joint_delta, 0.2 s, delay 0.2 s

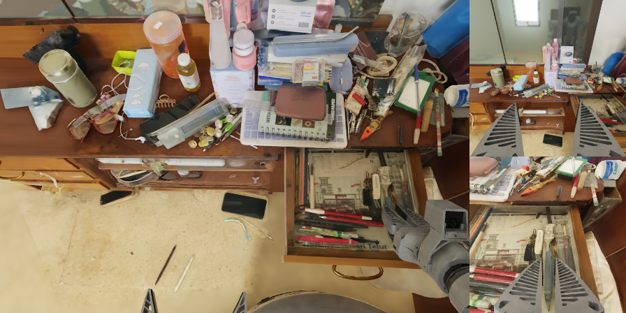R joints -57 9 -9 -115 1 -71 -13, 535 -133 21, 61 0 -79, 1 -100 0, 23. L joints 128 -4 -8 -164 -6 17 -5, 338 266 269, 93 2 -37, 2 -100 1, 119. Camera 370 192 717, 38 7 -92, 5 -100 -5

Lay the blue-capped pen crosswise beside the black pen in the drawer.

R541510478472467511457501
